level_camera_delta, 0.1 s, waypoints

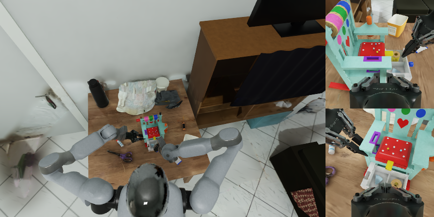R -26 1307 479, -28 84 47, 86 0 51, 2. L -114 1294 528, 72 67 17, 23 0 -97, 16. Camera 1403, 1 86 52, 100 -2 0

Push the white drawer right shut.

R520507475513497509498 L500500500500500501484
